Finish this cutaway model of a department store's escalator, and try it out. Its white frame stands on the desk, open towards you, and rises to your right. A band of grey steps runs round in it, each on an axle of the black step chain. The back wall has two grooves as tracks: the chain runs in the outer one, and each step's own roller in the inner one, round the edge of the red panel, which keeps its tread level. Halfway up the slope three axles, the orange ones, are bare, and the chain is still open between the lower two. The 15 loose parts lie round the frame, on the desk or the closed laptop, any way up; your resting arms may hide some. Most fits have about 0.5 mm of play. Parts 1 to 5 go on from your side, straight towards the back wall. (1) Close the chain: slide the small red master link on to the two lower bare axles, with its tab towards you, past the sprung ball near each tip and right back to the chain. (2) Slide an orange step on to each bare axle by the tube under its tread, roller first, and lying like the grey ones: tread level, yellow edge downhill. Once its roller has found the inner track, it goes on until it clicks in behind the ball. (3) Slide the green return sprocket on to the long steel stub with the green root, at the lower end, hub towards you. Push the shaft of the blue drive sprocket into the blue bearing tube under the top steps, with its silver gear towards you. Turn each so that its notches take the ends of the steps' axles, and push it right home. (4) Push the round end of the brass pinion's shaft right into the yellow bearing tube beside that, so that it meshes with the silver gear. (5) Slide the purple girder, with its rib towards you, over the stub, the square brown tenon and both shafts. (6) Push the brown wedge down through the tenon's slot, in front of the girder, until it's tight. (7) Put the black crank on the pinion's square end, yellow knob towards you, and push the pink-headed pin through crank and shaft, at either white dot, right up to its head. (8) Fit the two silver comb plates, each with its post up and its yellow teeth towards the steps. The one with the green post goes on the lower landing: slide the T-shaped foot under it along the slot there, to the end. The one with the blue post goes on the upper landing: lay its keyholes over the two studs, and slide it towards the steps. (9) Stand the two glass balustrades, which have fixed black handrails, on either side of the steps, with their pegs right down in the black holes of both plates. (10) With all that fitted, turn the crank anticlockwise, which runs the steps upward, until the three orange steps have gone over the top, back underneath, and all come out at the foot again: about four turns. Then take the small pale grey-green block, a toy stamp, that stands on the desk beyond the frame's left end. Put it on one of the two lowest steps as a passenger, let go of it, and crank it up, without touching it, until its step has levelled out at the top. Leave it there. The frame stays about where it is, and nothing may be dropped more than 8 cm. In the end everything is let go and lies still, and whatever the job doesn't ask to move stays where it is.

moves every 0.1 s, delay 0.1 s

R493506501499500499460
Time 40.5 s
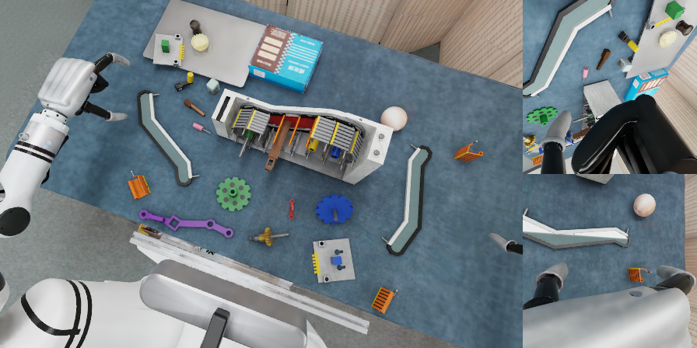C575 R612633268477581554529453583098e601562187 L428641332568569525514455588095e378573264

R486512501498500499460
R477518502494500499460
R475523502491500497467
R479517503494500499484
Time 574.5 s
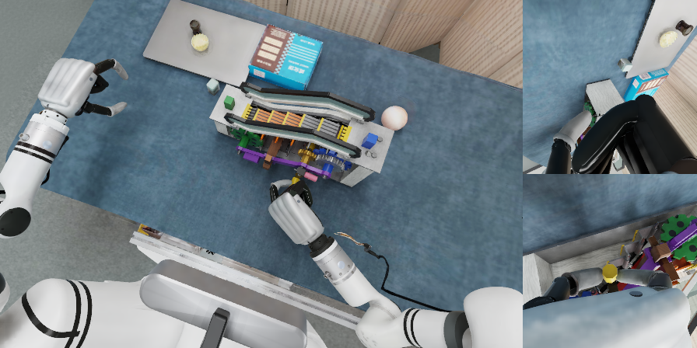C575 R520663286512561579413469538013e581606222 L428641331568569525513455588046e379573267

R511496495
R510493495
R510491495
R509490496
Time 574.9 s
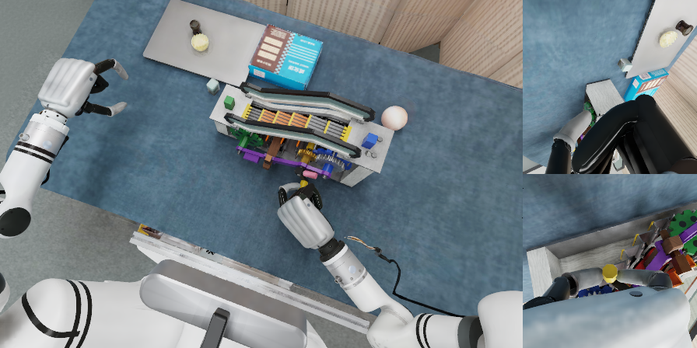C575 R524661284513561578413469538013e584604221 L428641331568569525513455588046e379573267

R506491497
R503494499
R501497500
R501498500
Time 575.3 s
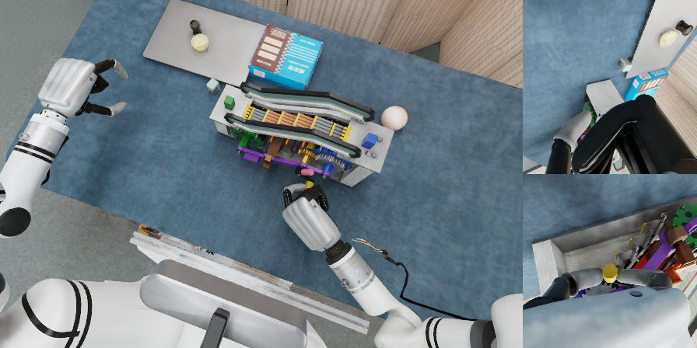C575 R525659283513561578413469538013e586601221 L428641331568569525513455588046e380573267

R501498500
R501498500
R500498500
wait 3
L507505505499502504494
L514510510498503508494
L522513515497505510500
L525516518497505511500
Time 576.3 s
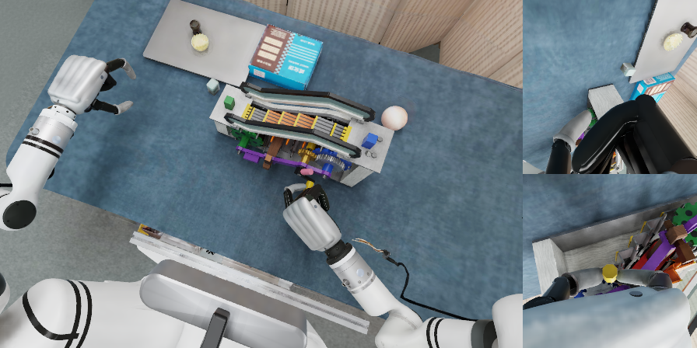C575 R525659283513561578413469538013e586601221 L432645335562576520521459589046e382572271

L521513514498504509500
L522513513497505509500
L524516516496505512500
L524514516497505510500
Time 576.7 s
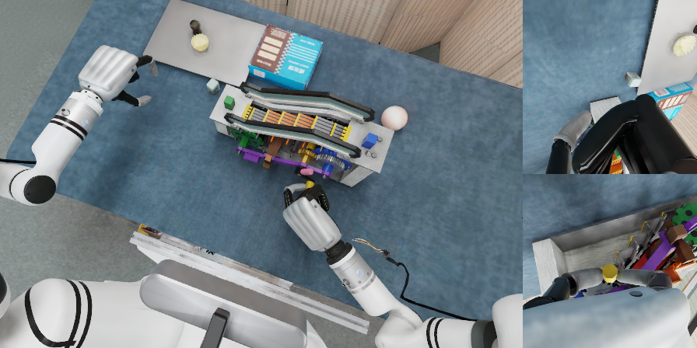C575 R525659283513561578413469538013e586601221 L441651342549586513533468589046e388571279

L525515515497505510500
L525518517497505512500
L525515516497505510500
L524515515496505510500
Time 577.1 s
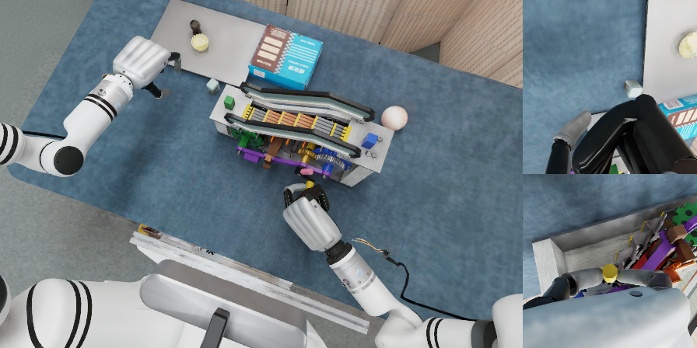C575 R525659283513561578413469538013e586601221 L450658349536593506544478587046e397570288

L524516516496505511500
L524514514497504510500
L515508508498502506500
L512507506498502504500
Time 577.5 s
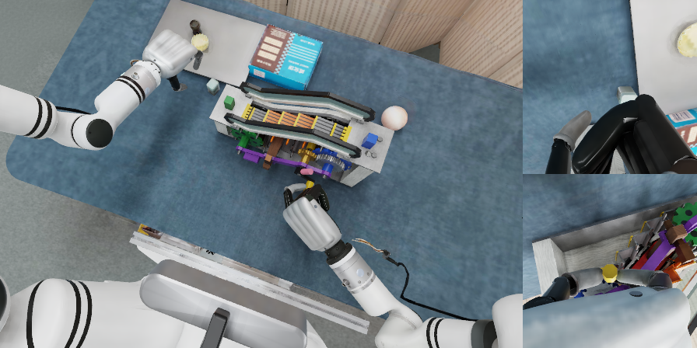C575 R525659283513561578413469538013e586601221 L458663354524597500551488585046e407570294

L510509508499502505500
L511509506499503505500
L509507504498502504500
L507505504499501503500
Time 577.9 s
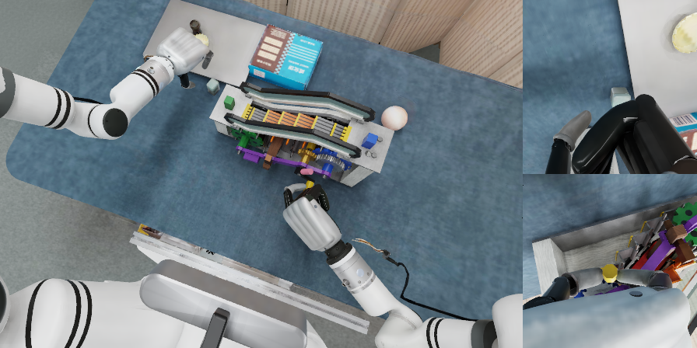C575 R525659283513561578413469538013e586601221 L461666358518598497554493584046e412570296

L506505503499501503500
L505506502499502503500
L505504503499502503500
L505504503499501503500
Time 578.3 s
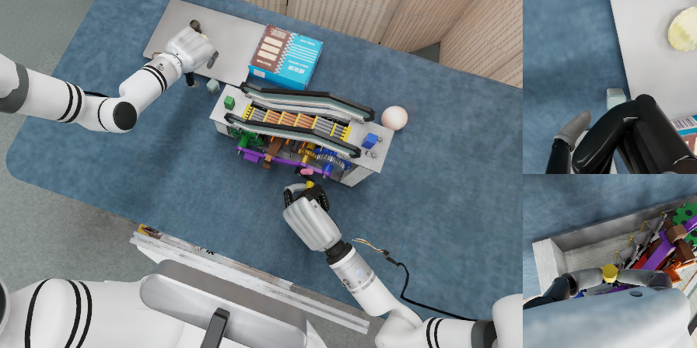C575 R525659283513561578413469538013e586601221 L463668359514599496555496583046e415570297

L504503502
L502502500
hold
hold
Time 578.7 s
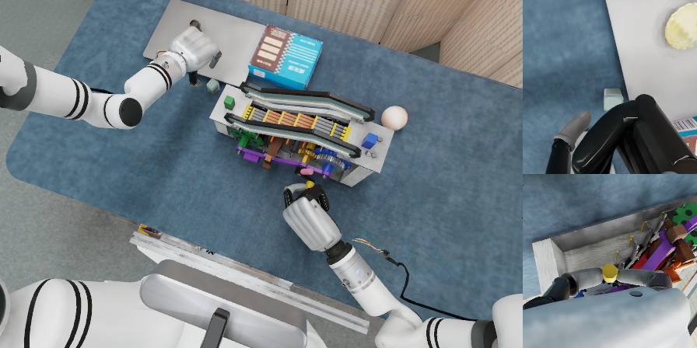C575 R525659283513561578413469538013e586601221 L465668360512599495556497583046e418571298

hold
L503511501500501502500
L506519503499502503500
L507520501498502503500
L504510500
L502508499
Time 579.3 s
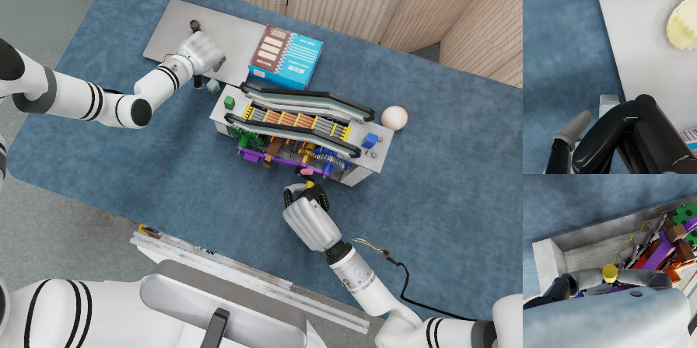C575 R525659283513561578413469538013e586601221 L466675361509599494557500582046e421575298

L501510500
L501511498500501500500
L501509498
L500508499
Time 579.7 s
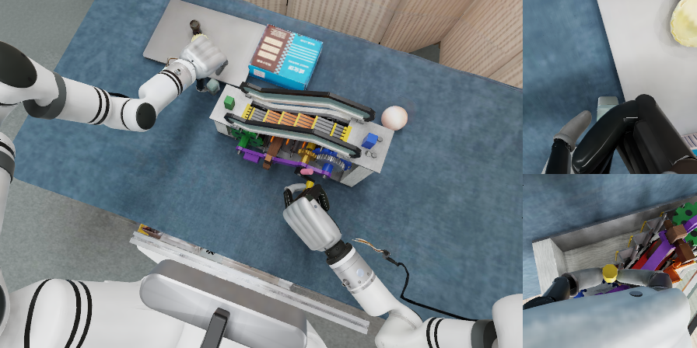C575 R525659283513561578413469538013e586601221 L467678361508599494558500581046e422578298

L500507499
L500508498
L500505499
L500503499500500500493
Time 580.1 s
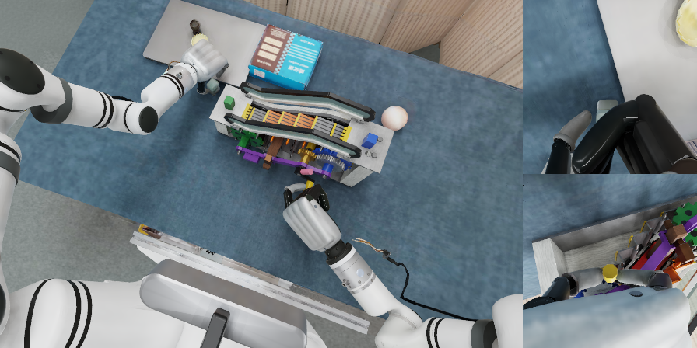C575 R525659283513561578413469538013e586601221 L467681360508599494558500581046e422581297

L500502500500500500493
L500502500500500500491
L500502500500500500494
L500501499500500500468
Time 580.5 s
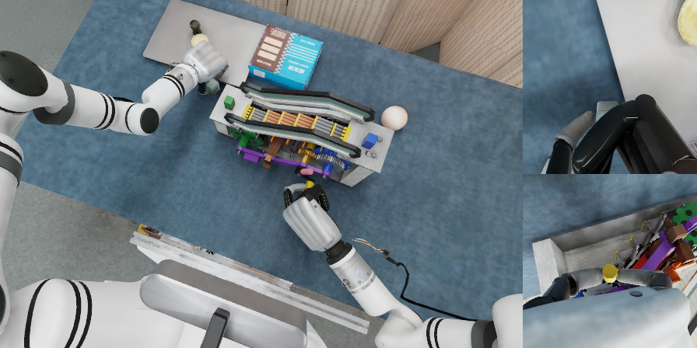C575 R525659283513561578413469538013e586601221 L467681361508599494558500581033e422581297

L499501499500500500470
L499500499500500500477
L500500499500500500477
L500500500499500500477
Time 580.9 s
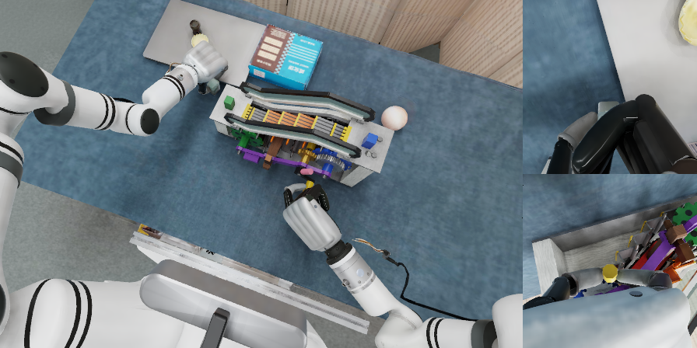C575 R525659283513561578413469538013e586601221 L467681360508599494558500581027e422582297

hold
hold
hold
hold
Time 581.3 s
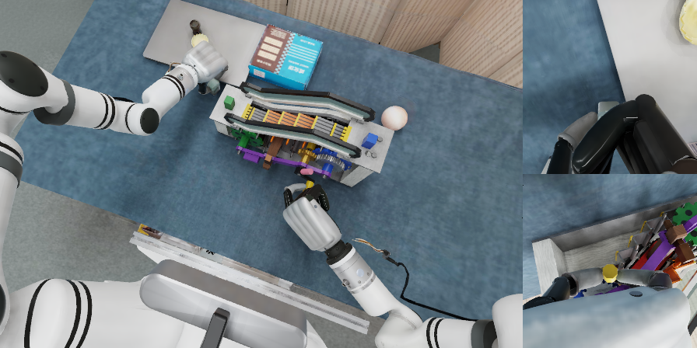C575 R525659283513561578413469538013e586601221 L467681360508599494558500581027e422580297

L500491500
L500481500
L502467500501502499490
L503457499502504499490
L506450497502508500490
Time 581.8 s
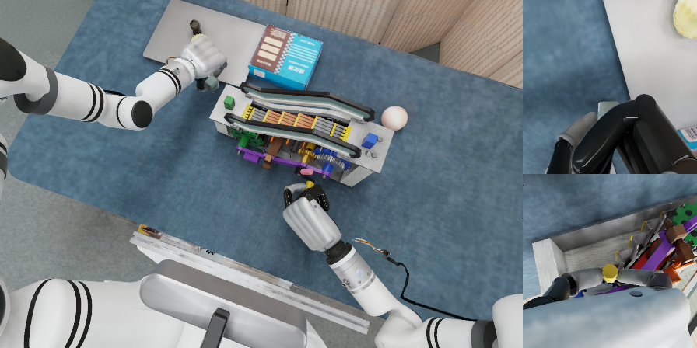C575 R525659283513561578413469538013e586601221 L468671358508599492561501580027e419570298

L509446494501511500490
L511445491501512500490
L511445490501513500490
L513451487501516500490
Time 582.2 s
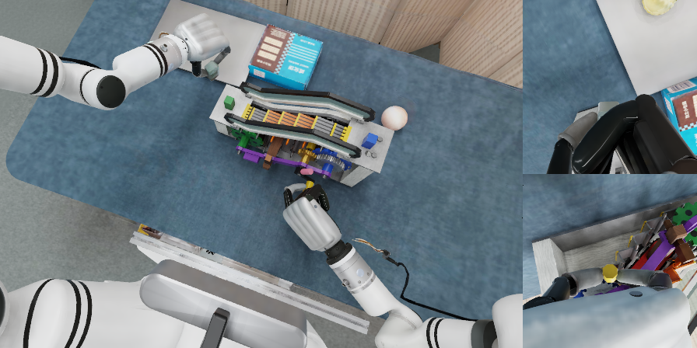C575 R525659283513561578413469538013e586601221 L472650354507599491573501569027e413554296

L514457486502518500490
L513469483501519500490
L512477484502519501490
L510487486503519502490
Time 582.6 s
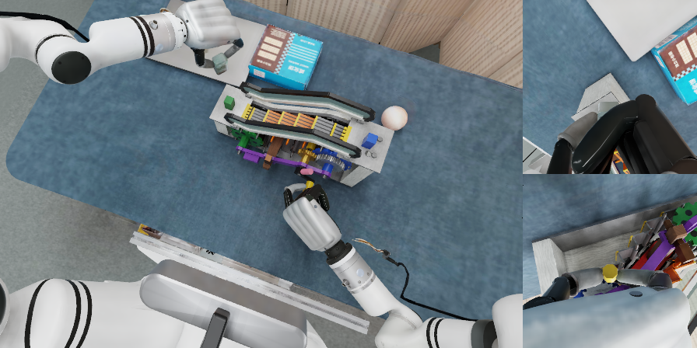C575 R525659283513561578413469538013e586601221 L479636346507599488588500548027e406546291

L511492487504520502490
L513496484504522502490
L515497482504523501490
L515499482502521501490
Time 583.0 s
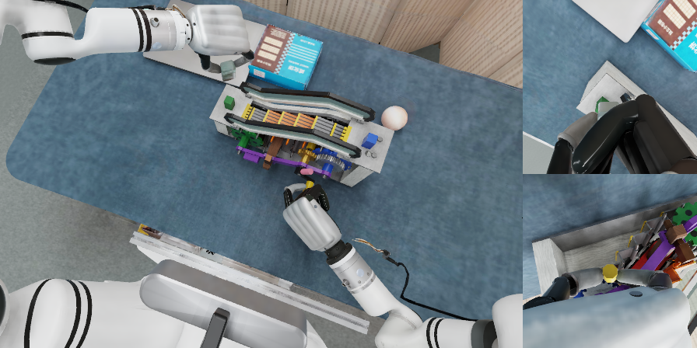C575 R525659283513561578413469538013e586601221 L484634340503599489597500523027e409544292

L516501480501520501490
L517501480501520500490
L516502480500520499490
L516504479500520500490
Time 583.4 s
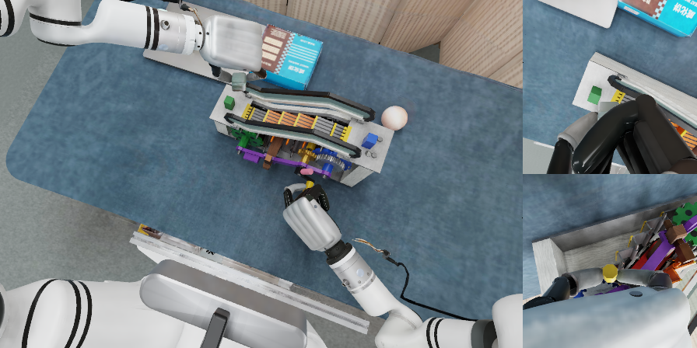C575 R525659283513561578413469538013e586601221 L490634334500599489600500496027e417544295

L516505478500520500490
L515510480500519500490
L512515483500516500490
L507512487499510500490
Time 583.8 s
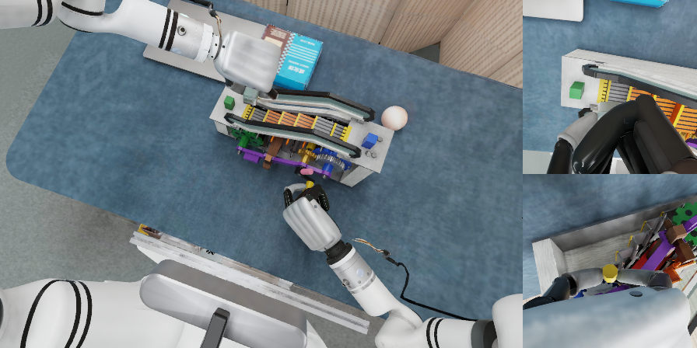C575 R525659283513561578413469538013e586601221 L496638327497600491596500472027e424549298

L503511493499504500490
L501512497
L500513498
L500511499
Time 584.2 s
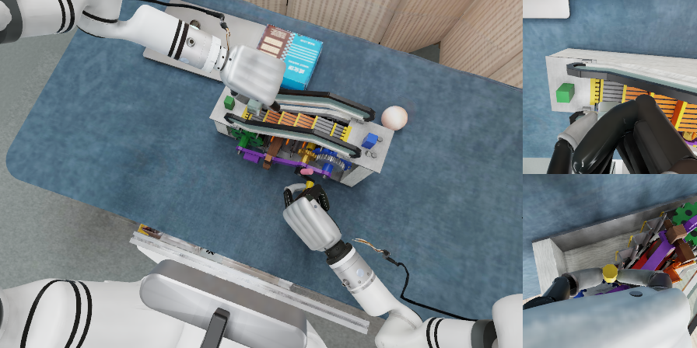C575 R525659283513561578413469538013e586601221 L497643325496599490595500468027e426554299

L500507499
L500506499
L500507500
L500508498
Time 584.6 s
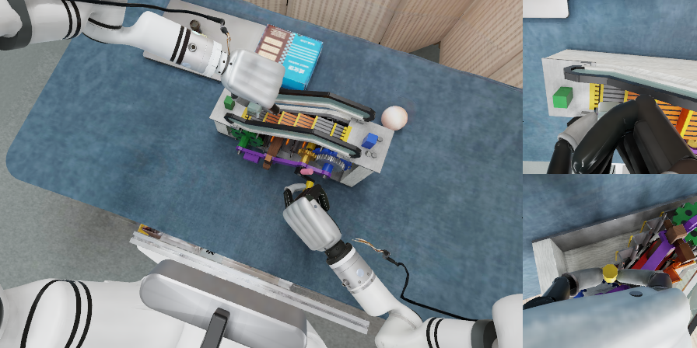C575 R525659283513561578413469538013e586601221 L497645325496599490595500469027e427556300

L500507498
L500505499
L500502499
hold
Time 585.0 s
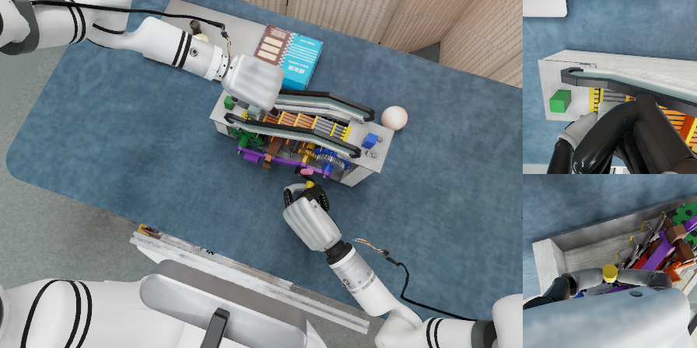C575 R525659283513561578413469538013e586601221 L497648325496599490595500469027e427558300

hold
hold
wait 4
L501503500
L501506500
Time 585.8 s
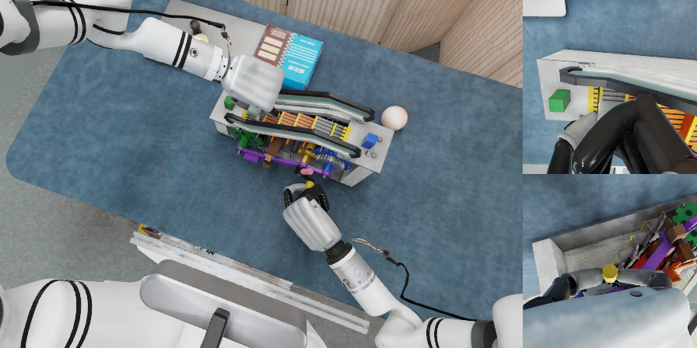C575 R525659283513561578413469538013e586601221 L497648325496599490595500468027e427559300

L501507501501499500490
L501506501
L501506501
L501506501501499500490
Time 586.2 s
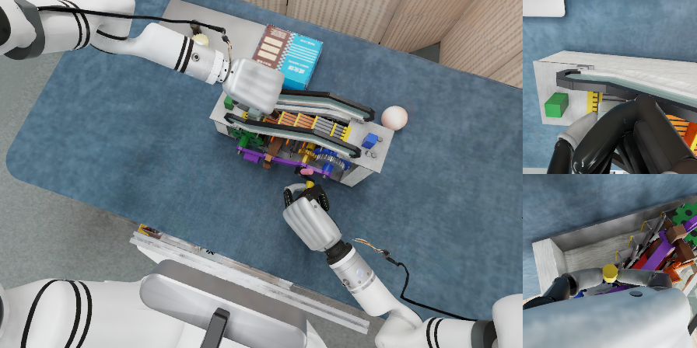C575 R525659283513561578413469538013e586601221 L497651325496599491595501469027e427560300

L501506501
L501507500501499499490
L502505500
L501503501
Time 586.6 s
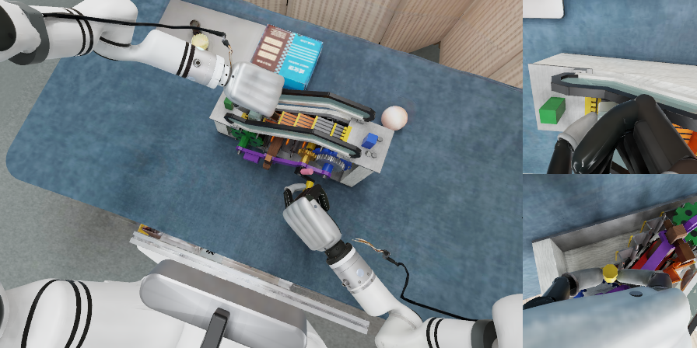C575 R525659283513561578413469538013e586601221 L497653325497600492595501470027e427562300

hold
L500500500
hold
hold
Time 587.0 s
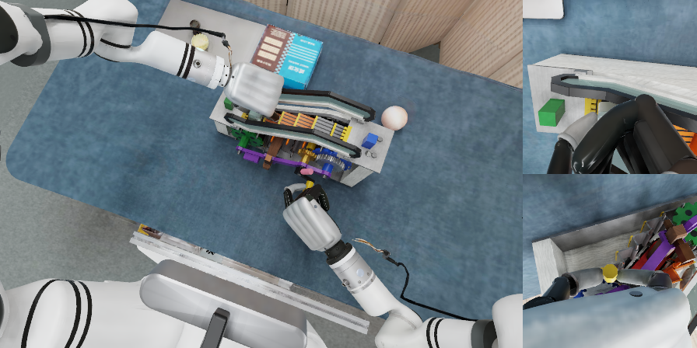C575 R525659283513561578413469538013e586601221 L497653326497600493595500470027e427562300

hold
L500500500500500500514
L500500500500500500514
L500500500500500500509
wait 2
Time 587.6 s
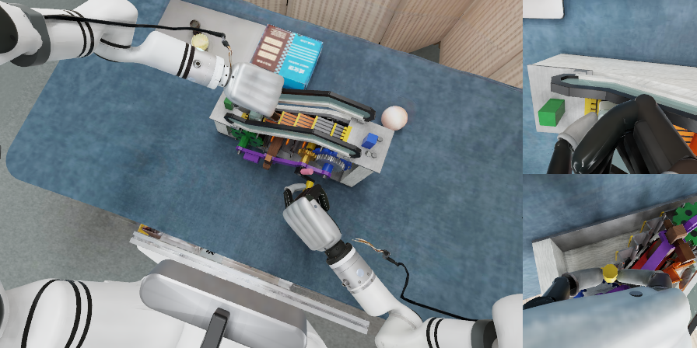C575 R525659283513561578413469538013e586601221 L497653326497600493595500470029e426561300

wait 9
L498491499
L496481498
L490470501500497498500
L484466502499493497500
L477471505498488495500
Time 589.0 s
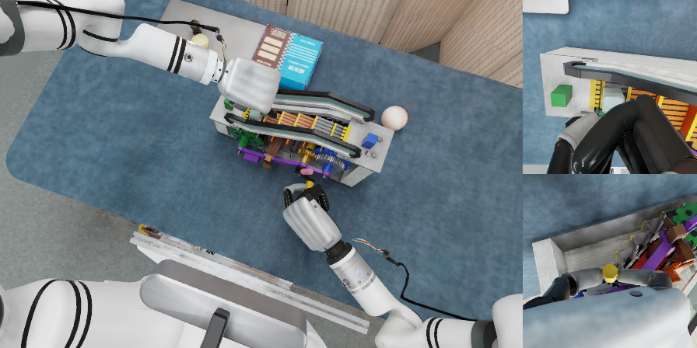C575 R525659283513561578413469538013e586601221 L494644324500600491596498473029e421554298

L474477506498484492500
L471484507497482492500
L472486506496482492500
L473489507497483492500
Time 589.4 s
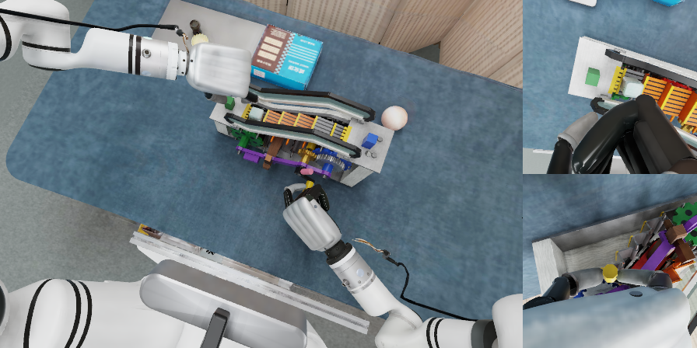C575 R525659283513561578413469538013e586601221 L483636325514598489599486496029e408549292

L473491506496483491500
L473493506496483491500
L473494505496483491500
L473495505496482491500
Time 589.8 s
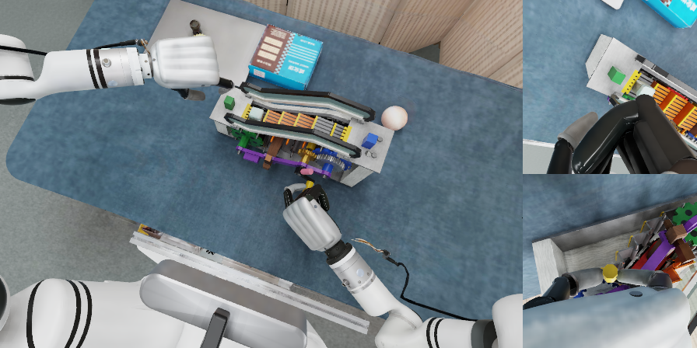C575 R525659283513561578413469538013e586601221 L473634326529595489594474520029e396550286

L473496505497482492500
L472498506497483492500
L472498506496483491500
L473500505496483491500
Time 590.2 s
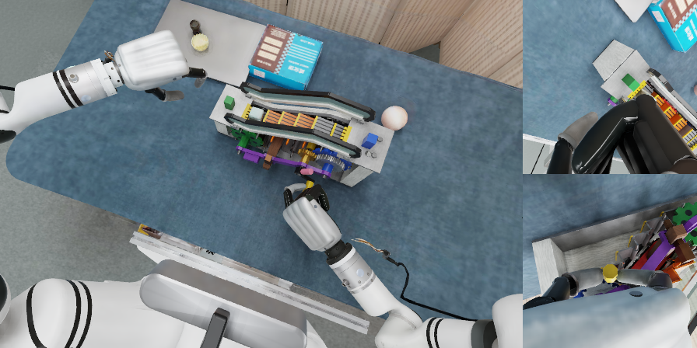C575 R525659283513561578413469538013e586601221 L461633328542591493583465543029e388553279

L474500504496483491500
L474501504496483491500
L474502504497483491500
L474503504497483492500
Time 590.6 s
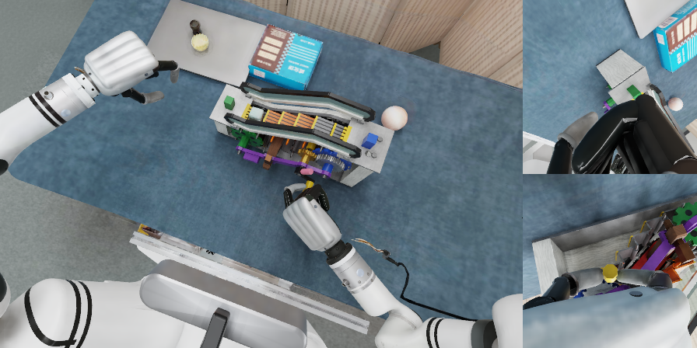C575 R525659283513561578413469538013e586601221 L451633329554584501565458563029e382558272

L473504505496483492500
L473506505496483491500
L473507504497483491500
L475509504497484492500
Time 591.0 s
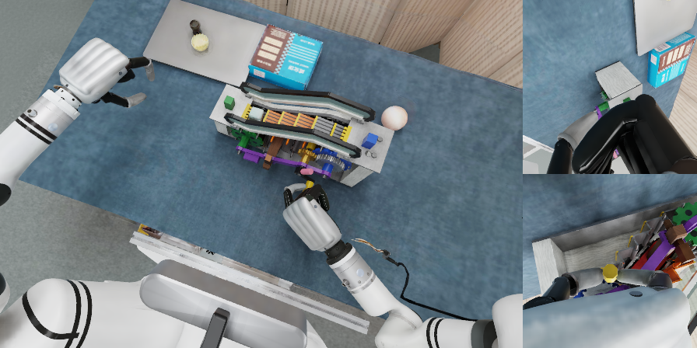C575 R525659283513561578413469538013e586601221 L440635330563577511543454578029e379564267

L479509504497486494500
L483508503498489495500
L490504502499494497500
L491504502499495498500
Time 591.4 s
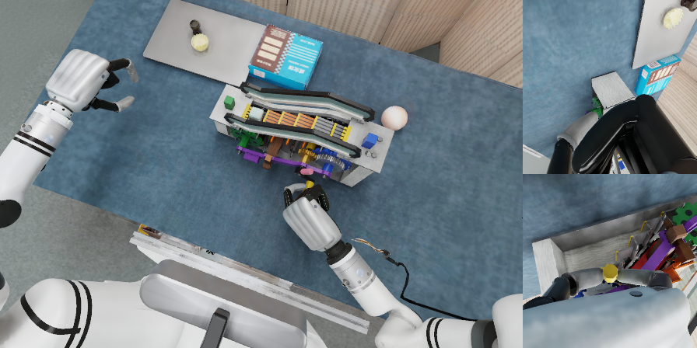C575 R525659283513561578413469538013e586601221 L434638331566573518527454585030e377570263

L491504503499495498500
L490505502499494498500
L491503502500495498500
L492503502500495498500
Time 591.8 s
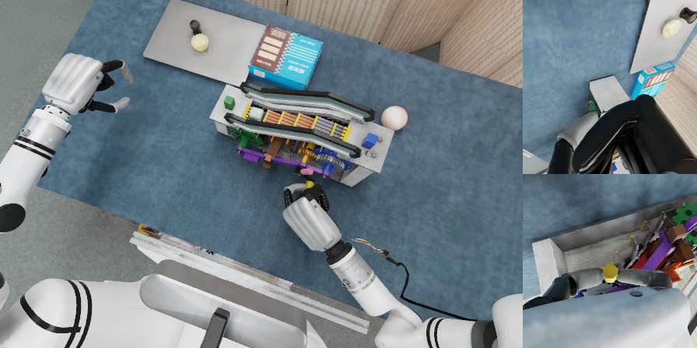C575 R525659283513561578413469538013e586601221 L430640331567571521520455587030e376572261

L492503502499495498500
L492504502499496498500
L495502501500497499500
L497501501
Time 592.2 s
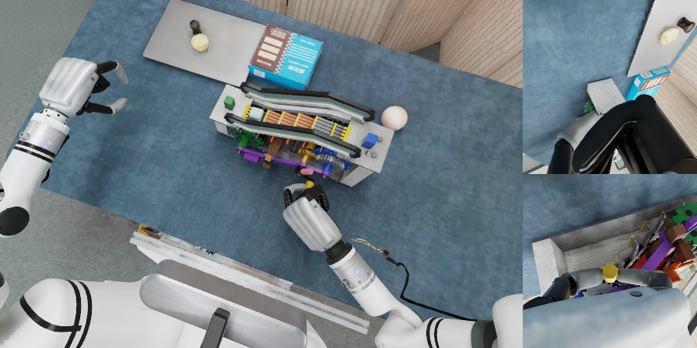C575 R525659283513561578413469538013e586601221 L428641331568569524514455588030e376574260

L498500501
hold
hold
hold
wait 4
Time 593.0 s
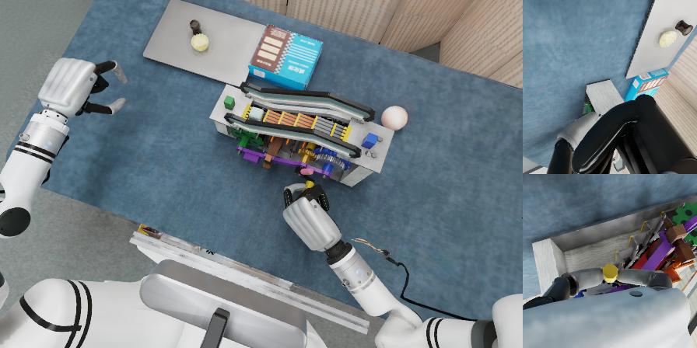C575 R525659283513561578413469538013e587601221 L428641331568569525514455588030e376574260

R501498500
R502496499
R502493499
R502491499
R501488500
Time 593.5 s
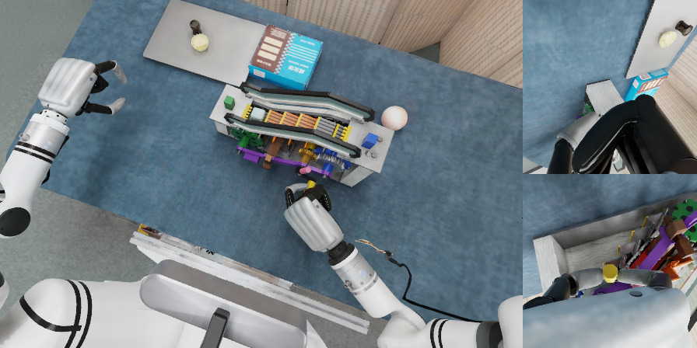C575 R526656283513561578413469539013e588599221 L428641331568569525514455588030e376574260

R499486501
R496486502
R494486503
R491487504
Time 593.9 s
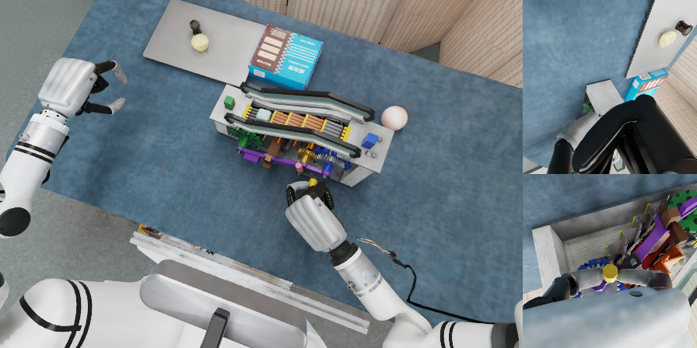C575 R526651283514561578413470539013e590596222 L428641331568569525514455588030e376574260

R489487506
R488492506
R488496506
R487498506
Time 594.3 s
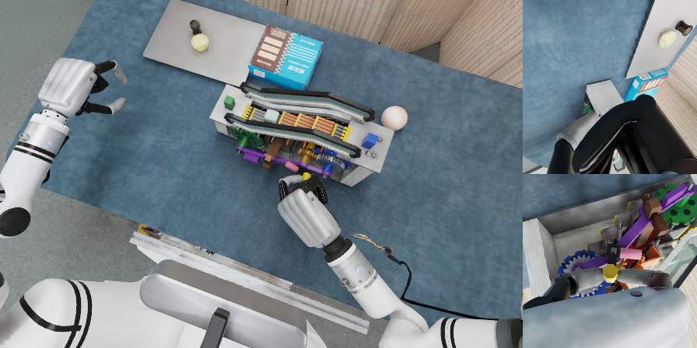C575 R521646285513560579413469538013e590595224 L428641331568569525514455588030e376574260

R487500506
R487503506
R487505507
R487507506
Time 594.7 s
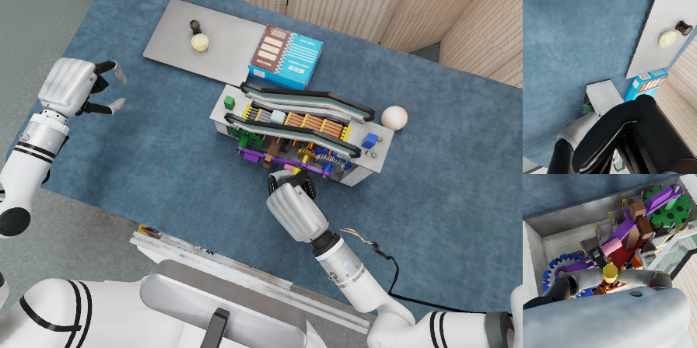C575 R515647288513561578413468538013e587597226 L428641331568569525514455588030e376574260

R488509506
R490512505
R491513504
R494514503
